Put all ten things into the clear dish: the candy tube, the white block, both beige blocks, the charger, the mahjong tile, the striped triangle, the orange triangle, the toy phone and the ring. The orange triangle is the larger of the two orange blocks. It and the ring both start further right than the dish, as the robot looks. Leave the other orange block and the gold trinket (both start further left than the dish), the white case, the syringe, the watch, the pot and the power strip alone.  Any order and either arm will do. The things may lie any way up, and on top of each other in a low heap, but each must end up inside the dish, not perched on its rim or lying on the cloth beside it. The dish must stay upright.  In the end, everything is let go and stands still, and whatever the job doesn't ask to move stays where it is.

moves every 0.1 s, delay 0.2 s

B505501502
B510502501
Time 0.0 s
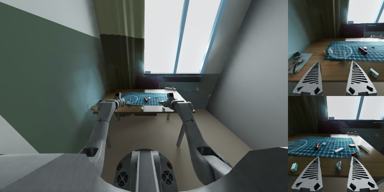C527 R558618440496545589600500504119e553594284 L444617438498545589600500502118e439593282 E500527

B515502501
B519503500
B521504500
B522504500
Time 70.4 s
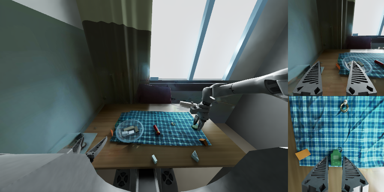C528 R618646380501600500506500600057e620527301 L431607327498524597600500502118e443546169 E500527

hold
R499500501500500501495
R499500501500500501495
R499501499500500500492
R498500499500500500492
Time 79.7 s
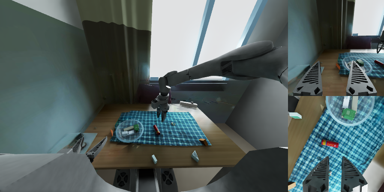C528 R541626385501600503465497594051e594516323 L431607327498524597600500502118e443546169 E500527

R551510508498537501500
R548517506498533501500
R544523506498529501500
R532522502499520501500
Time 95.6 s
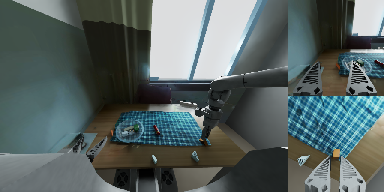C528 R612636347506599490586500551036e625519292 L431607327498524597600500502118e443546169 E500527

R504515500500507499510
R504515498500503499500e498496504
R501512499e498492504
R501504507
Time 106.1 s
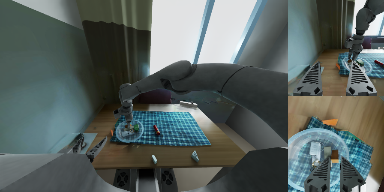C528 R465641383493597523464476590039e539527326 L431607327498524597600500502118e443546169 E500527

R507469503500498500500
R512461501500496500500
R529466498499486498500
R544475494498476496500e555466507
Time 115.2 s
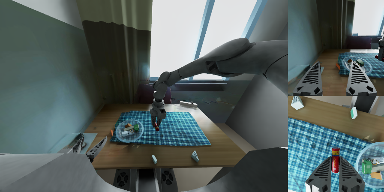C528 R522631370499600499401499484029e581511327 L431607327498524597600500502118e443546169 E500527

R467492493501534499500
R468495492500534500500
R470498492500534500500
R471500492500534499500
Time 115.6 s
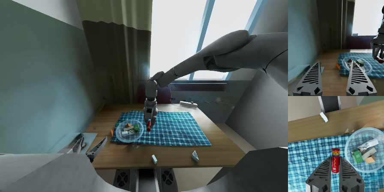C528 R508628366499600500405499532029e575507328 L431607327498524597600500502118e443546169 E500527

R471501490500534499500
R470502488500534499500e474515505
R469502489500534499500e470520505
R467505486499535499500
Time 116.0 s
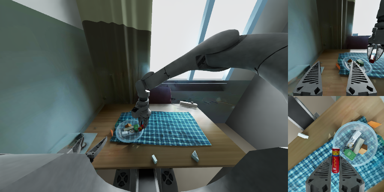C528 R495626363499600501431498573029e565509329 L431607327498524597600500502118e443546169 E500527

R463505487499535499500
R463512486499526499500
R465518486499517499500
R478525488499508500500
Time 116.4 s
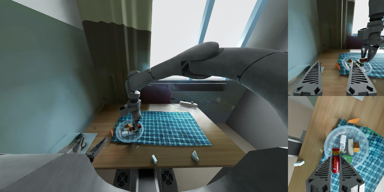C528 R480628359500600501470499595029e552518329 L431607327498524597600500502118e443546169 E500527

R491529492
R499525495
R500520497
R499514499
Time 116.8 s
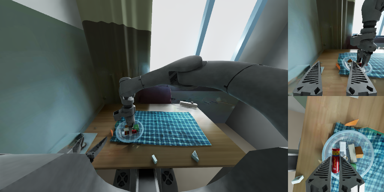C528 R475637356500600500478500597029e544526328 L431607327498524597600500502118e443546169 E500527

R499511499
R499508500
R500507501
R500504501
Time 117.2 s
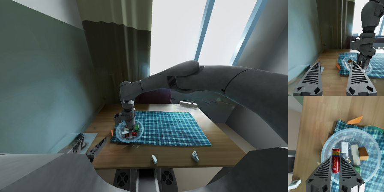C528 R475641356500600500478500597029e543530327 L431607327498524597600500502118e443546169 E500527

R499502500
hold
hold
hold
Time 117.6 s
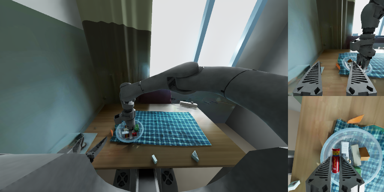C528 R475642356500600500477500597029e543530327 L431607327498524597600500502118e443546169 E500527

hold
R500500501500499500514
R500500501500500500512
R500500500500500500508
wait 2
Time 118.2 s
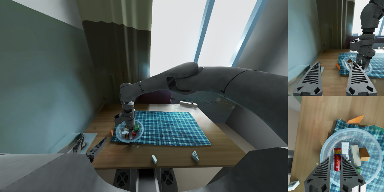C528 R475643356500600500477500597040e543530327 L431607327498524597600500502118e443546169 E500527

hold
R500491499
R500482499
R504468499
R508459497499500500500
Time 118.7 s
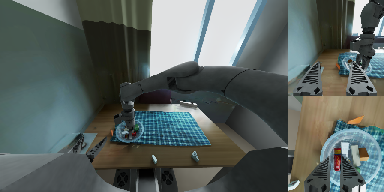C528 R474640356500600501476499597040e545527328 L431607327498524597600500502118e443546169 E500527

R527464492499495500500
R545473487499490500500
R560485482499486500500
R567492481499482500500
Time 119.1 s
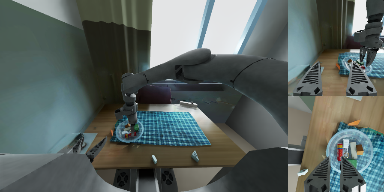C528 R484628352500600499469501595040e556517329 L431607327498524597600500502118e443546169 E500527

R568495480498479501500
R567494478497478501500
R566494478497476501500e568483473
R565494477498475501500e566489466
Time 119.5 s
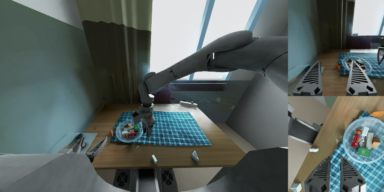C528 R512627344501600497443504582040e582507325 L431607327498524597600500502118e443546169 E500527

R565496475497476501500
R564495476497475502500
R564494478498476502500
R563493478498477502500
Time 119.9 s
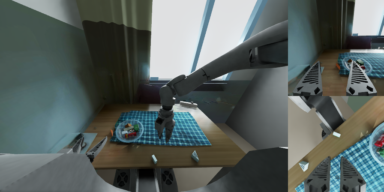C528 R540627335503600493417506555040e606503312 L431607327498524597600500502118e443546169 E500527

R561499480498479501500
R560505481498480501500
R550513485499485501500
R539517489500490502500e520526464
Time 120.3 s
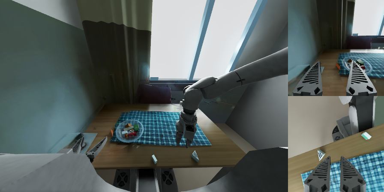C528 R567629326506599491404508526040e623504293 L431607327498524597600500502118e443546169 E500527

R525516493500494502500e513526474
R516514494499497501500
R508508496
R503503497e502506496
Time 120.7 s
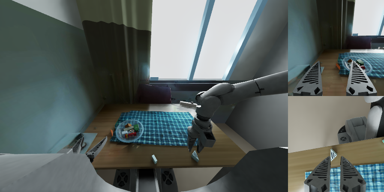C528 R579635324505599491401507515040e629511283 L431607327498524597600500502118e443546169 E500527

hold
hold
hold
hold
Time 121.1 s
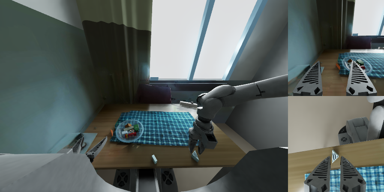C528 R580636323505599491401506515040e629513282 L431607327498524597600500502118e443546169 E500527

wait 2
R500505500500499500513
R500511499500498500513
R500513497500498500508
R500513498e501511499
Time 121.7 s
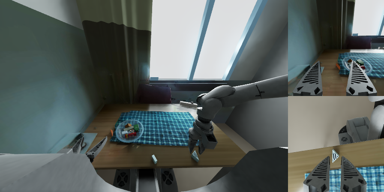C528 R580638323505599491401507513050e629514282 L431607327498524597600500502118e443546169 E500527

R499510500e501511498
R500509496
R501506498
R500505500
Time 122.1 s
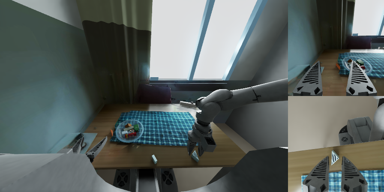C528 R580642322506599491401507512051e629516282 L431607327498524597600500502118e443546169 E500527

R499503501
hold
R499500502
R499500502
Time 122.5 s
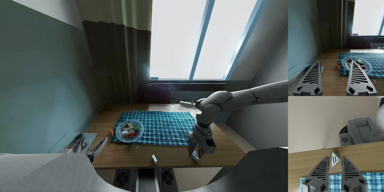C528 R581643322506599491401507512051e629517282 L431607327498524597600500502118e443546169 E500527

hold
hold
hold
hold
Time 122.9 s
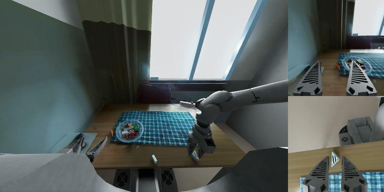C528 R580643322506599491401507513051e629517283 L431607327498524597600500502118e443546169 E500527

R500500500500500500495
R500500500500500500495
R500500500500500500492
R500500500500500500492
R500500500500500500492
R500500500500500500492
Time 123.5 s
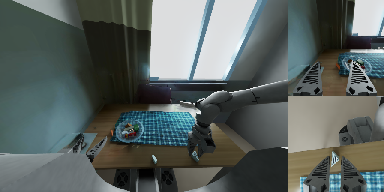C528 R580643322506599491401507512040e629517283 L431607327498524597600500502118e443546169 E500527

R500500499500500500492
R500500499500500500492
R500500500500500500492
R500500500500500500492
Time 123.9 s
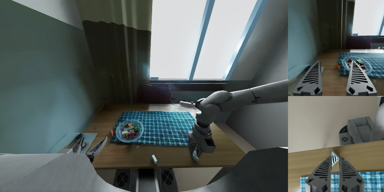C528 R580643322506599491401507512029e629517283 L431607327498524597600500502118e443546169 E500527

R500500499500500500492
R500499499500500500495
R500499500500500500506
R500491500
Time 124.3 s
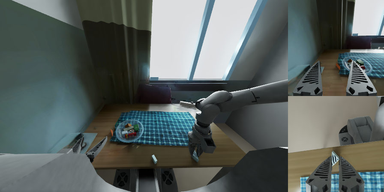C528 R580643322506599491401507512028e629517282 L431607327498524597600500502118e443546169 E500527

R500482499
R499472497
R499467498
R498478500
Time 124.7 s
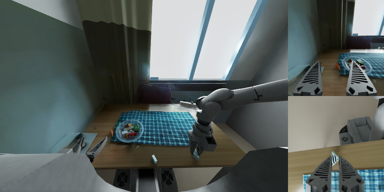C528 R581637322506599491401507513028e630516281 L431607327498524597600500502118e443546169 E500527

R498491500
R499499497
R499500496
R499500496
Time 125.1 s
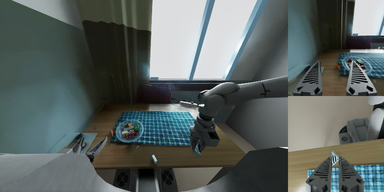C528 R581632323506600492401507513028e630515278 L431607327498524597600500502118e443546169 E500527

R499500496
R499500496
R499500497
R500500498
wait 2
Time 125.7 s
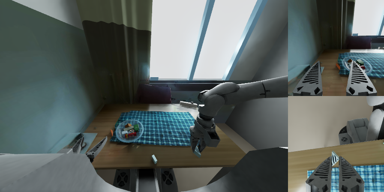C528 R580632323506599491401507512028e630514279 L431607327498524597600500502118e443546169 E500527

R494495501500502501500
R487490504500503501500
R472483515501507501500
R461481519501510500500e485474535
R450489523501514500500e477473547
R441496527501516501500
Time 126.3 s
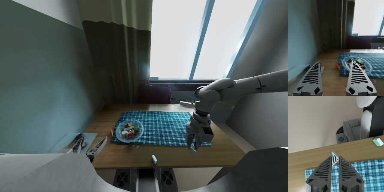C528 R569626326502600491403504522028e626510287 L431607327498524597600500502118e443546169 E500527

R439502526500519501500
R439505526500522502500
R438506527501523502500
R438505528501524502500
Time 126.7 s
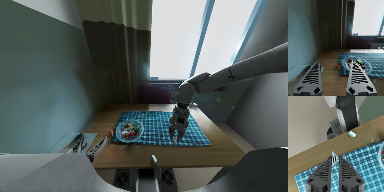C528 R543623337496600492412500548028e614505305 L431607327498524597600500502118e443546169 E500527

R438505528500525502500
R438505528501525502500
R438505528501525502500
R438505527501524502500
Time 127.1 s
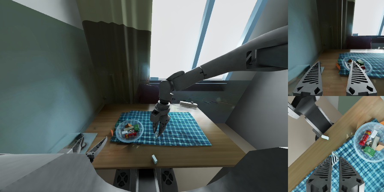C528 R516623349489599496434496575028e597508320 L431607327498524597600500502118e443546169 E500527

R438505528501523501500e445533523
R437505527500522501500e441536519
R438508523499520502500
R436507525500518502500
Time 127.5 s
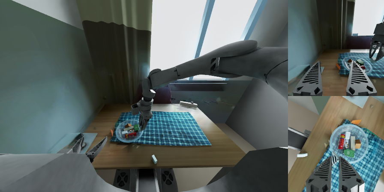C528 R489623361484599501463493593028e575517328 L431607327498524597600500502118e443546169 E500527

R440508523500514501500
R444510520500511501500
R462517511500506500500
R479524505
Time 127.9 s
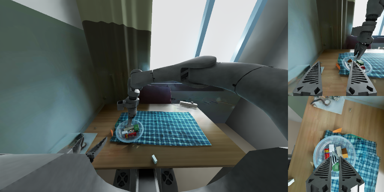C528 R465626371482598505484492598028e552527329 L431607327498524597600500502118e443546169 E500527

R492524502
R497520500
R501515501
R501511502
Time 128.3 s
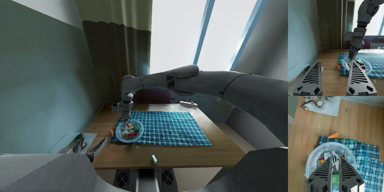C528 R460634371483598505486493599028e542534326 L431607327498524597600500502118e443546169 E500527

R501507503
R501505503e500509498
R501503503e501508499
R502503500
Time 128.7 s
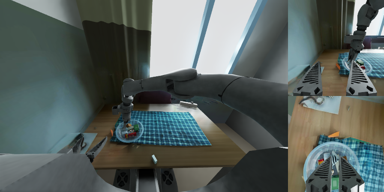C528 R459637372482598506485492599028e541536326 L431607327498524597600500502118e443546169 E500527

R502501501
R502499502
R502499502
R502499503
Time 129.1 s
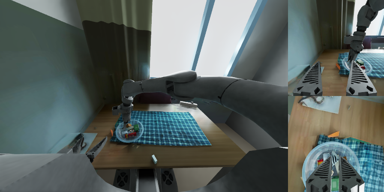C528 R460638371483598505485492599028e541538326 L431607327498524597600500502118e443546169 E500527

R502499503
R502499503
R502499503
R502499503
R502499503
R501499502
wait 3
R500500501500500500514
R500500500500500500512
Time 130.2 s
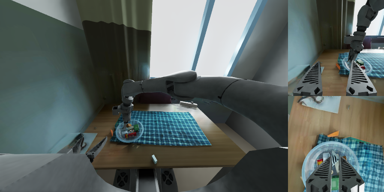C528 R460638372483598506485492599028e541538326 L431607327498524597600500502118e443546169 E500527

R500500500500500500508
hold
hold
hold
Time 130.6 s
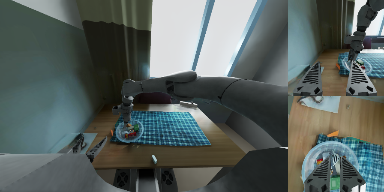C528 R460638372483598506486492599038e541537326 L431607327498524597600500502118e443546169 E500527

R500491499
R500482499
R509472491500493500500
R518468481500487499500
R531477471502477498500
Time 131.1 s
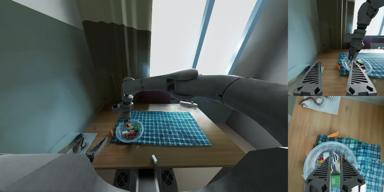C528 R461632370483598505482492598038e546533327 L431607327498524597600500502118e443546169 E500527

R539487463503468498500
R540493463502464497500
R537494466502464497500
R534496467503464498500e538482495
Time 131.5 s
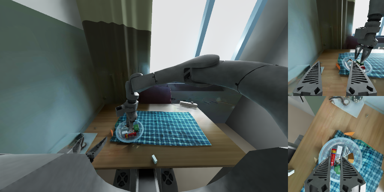C528 R475627357486599501444491583038e562522330 L431607327498524597600500502118e443546169 E500527

R532496467502464498500e535485494
R532498466501465497500
R532498467502464497500
R533499467502464497500
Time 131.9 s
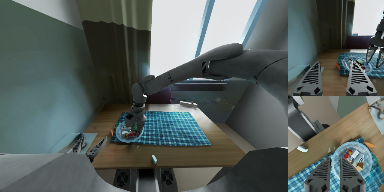C528 R489626344490599498411492545038e576515329 L431607327498524597600500502118e443546169 E500527

R533499466502464497500
R535503464502464497500
R536507462502464496500
R534515463501469497500
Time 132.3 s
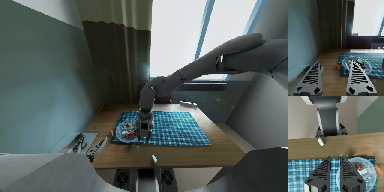C528 R503627332495600499400495494038e585510326 L431607327498524597600500502118e443546169 E500527

R531520465501473498500
R522518473500481499500
R514514481499489499500
R507508490499495499500
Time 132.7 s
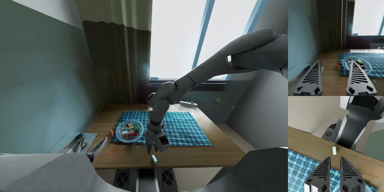C528 R515634320499600500409499458038e589508324 L431607327498524597600500502118e443546169 E500527

R503504493
R501502496
R501501497
R501501497
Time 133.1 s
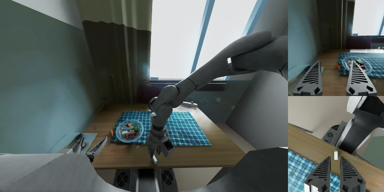C528 R516636318500600500411500454038e590509324 L431607327498524597600500502118e443546169 E500527

R501501497
R501501497
R501501497
R501501498
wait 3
R501505499
R500511499
R500513500
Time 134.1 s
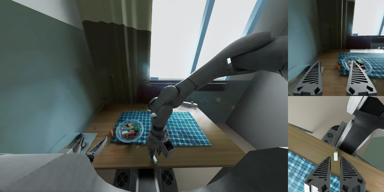C528 R517637317500600499411500454038e590510324 L431607327498524597600500502118e443546169 E500527

R499512501
R499509501
R499507501
R499506501
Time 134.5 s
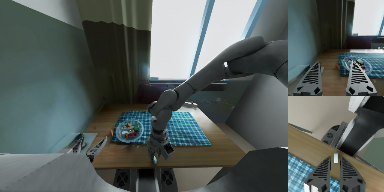C528 R517641317500600499412500453038e589512325 L431607327498524597600500502118e443546169 E500527

R499504501
R499502501
R499501502
R499500502
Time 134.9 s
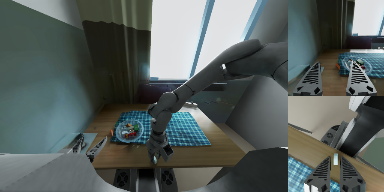C528 R517643317500600499412500453038e588513325 L431607327498524597600500502118e443546169 E500527

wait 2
R500500501501500500495
R500500501501500500495
R500500500500499500492
R501500501500500500492
